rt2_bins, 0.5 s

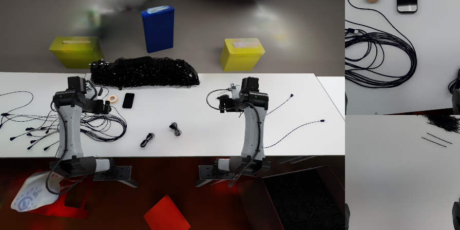R 279 -340 302, 46 3 -89, 6 -100 -1, 98. L 270 336 294, 41 -4 -91, -7 -100 2, 98. Camera -158 -21 970, 50 -2 -87, -1 -100 2

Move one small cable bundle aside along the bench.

0 134 168 100 127 141 149 0 121 95 99 130 140 106 0
